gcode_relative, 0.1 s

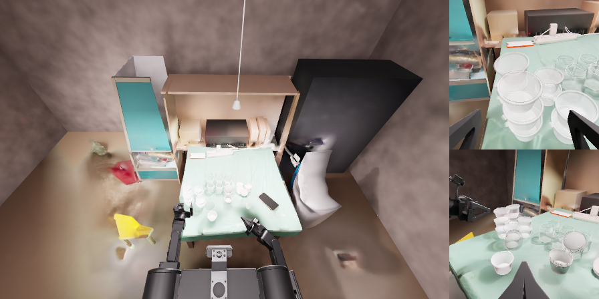R 382 -139 201, 67 74 1, 74 -67 -1, 0. L 505 239 158, 98 -7 -20, -8 -100 -4, 81. Camera -76 -3 1305, 69 -2 -72, -1 -100 2

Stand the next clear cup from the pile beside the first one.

T2 G91 G1 X2.3 Y1.5 Z-3.0 A0.0 B0.4 C-0.1 S82.2
